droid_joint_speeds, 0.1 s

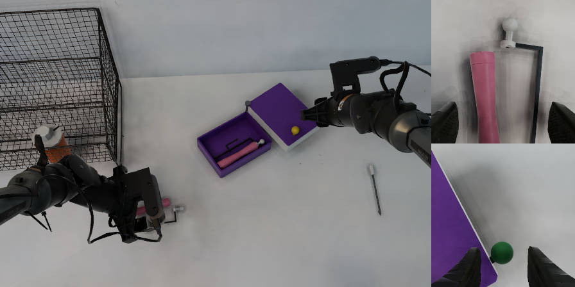R joints 5 108 -67 -3 17 2, 469 -259 91, 56 4 -82, 9 -100 1, 31. L joints -18 108 -51 -48 34 101, 298 112 21, 7 -41 -91, -98 -18 0, 59. Camera 10 -6 783, 49 -3 -87, -6 -100 0

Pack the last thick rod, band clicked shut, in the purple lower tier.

[-0.01, 0.02, -0.02, 0.02, 0.00, -0.02, 0.68, 0.01, -0.01, 0.00, 0.01, 0.01, -0.03, 0.42]
